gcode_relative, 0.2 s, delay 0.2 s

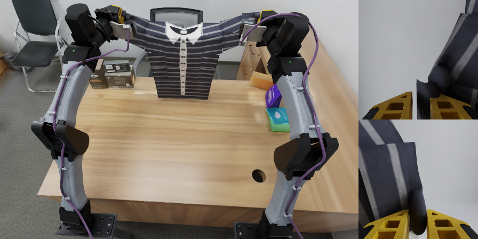R 608 -271 492, 98 17 10, -10 1 99, 11. L 614 226 491, 94 -34 8, 8 1 -100, 11. Camera -72 -22 818, 58 3 -81, 6 -100 0

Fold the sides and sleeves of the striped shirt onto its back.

T1 G91 G1 X0.0 Y0.0 Z0.0 A0.0 B0.0 C0.0 S0.0
T2 G91 G1 X0.0 Y0.0 Z0.0 A0.0 B0.0 C0.0 S0.0
